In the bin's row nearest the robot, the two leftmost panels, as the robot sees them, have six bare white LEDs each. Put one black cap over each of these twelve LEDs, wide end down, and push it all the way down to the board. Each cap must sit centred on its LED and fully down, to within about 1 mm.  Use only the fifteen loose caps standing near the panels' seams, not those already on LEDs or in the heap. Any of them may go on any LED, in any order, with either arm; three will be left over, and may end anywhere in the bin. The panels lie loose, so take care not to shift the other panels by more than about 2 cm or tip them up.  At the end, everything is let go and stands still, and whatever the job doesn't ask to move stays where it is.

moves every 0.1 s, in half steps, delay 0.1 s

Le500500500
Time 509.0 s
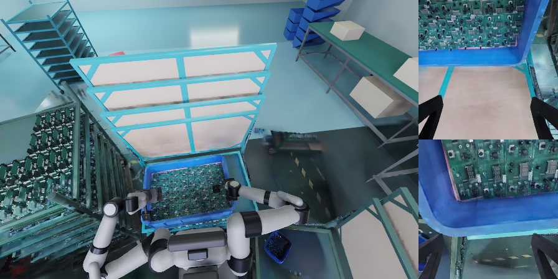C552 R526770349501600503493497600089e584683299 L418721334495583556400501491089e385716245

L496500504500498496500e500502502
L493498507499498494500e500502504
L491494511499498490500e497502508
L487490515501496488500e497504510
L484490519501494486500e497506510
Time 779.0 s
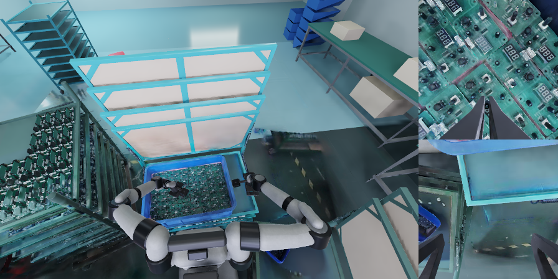C552 R555755352502600503493497600089e585663277 L448792351539589476447501415005e397689304

L446500451498538502500
L446500451498538502500
L448500449498538502500
L450500450498536502500
L448502447496536502500
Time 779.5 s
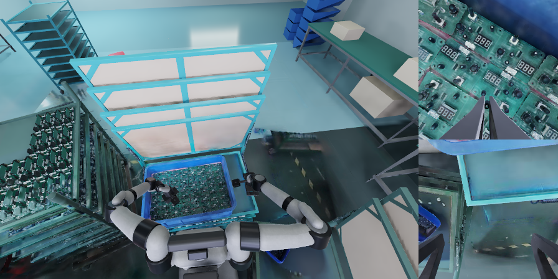C552 R555755352502600503493497600089e585663277 L437792339529589464422501438005e396688301

L452500452498536502500
L457500458498532502500
L470500469498522500500
L476502478500520500500
L476504480500520500500
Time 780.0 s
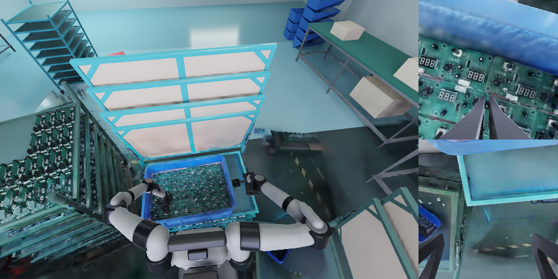C552 R555755352502600503493497600089e585663277 L427792329518588456408500462005e395688300

L480504480500518500500
L485504485500514498500
L493506491500510498500
L496510496
L500512498500504500500
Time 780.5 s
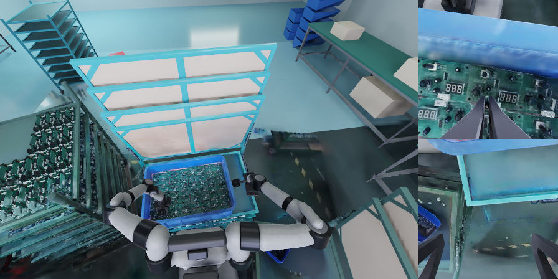C552 R555755352502600503493497600089e585663277 L423794324512588454403500474005e395689300

L500512498
L502506500
L502506504
L500508504
L502506502
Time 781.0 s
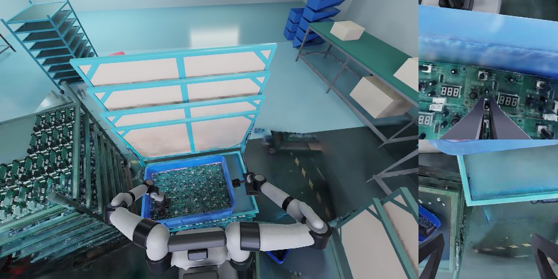C552 R555755352502600503493497600089e585663277 L422796324511588453403499476005e395690300

hold
hold
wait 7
L500504502
L500508504
L502506500
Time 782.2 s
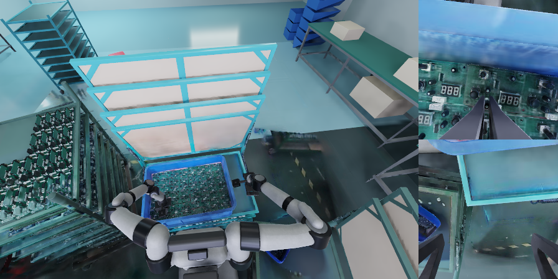C552 R555755352502600503493497600089e585663277 L423797324511588454403500475005e395691301

L502502496
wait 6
L500502500
L500504500
L500504498
hold
hold
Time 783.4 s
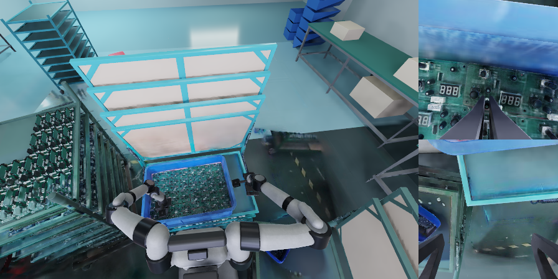C552 R555755352502600503493497600089e585663277 L423798324511588453403500476005e395692301

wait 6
L500502500
L500504500
L500506498
L500508500
L500508502
L500510500
L500510500
